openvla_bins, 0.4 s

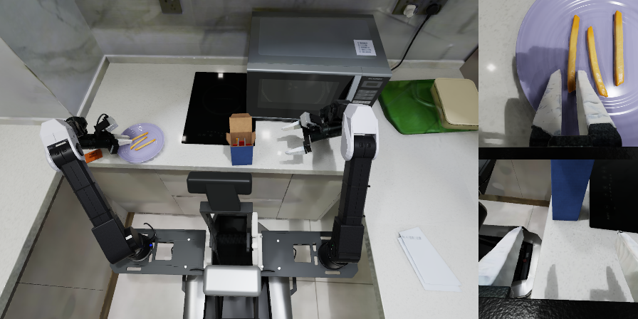R 170 -71 911, -93 20 30, -3 -87 49, 97. L -465 -80 1046, 62 -9 78, 60 69 -40, 17. Camera 888, -2 -49 -87

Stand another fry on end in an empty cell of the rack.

128 128 128 128 128 128 247 128 129 129 127 127 127 2
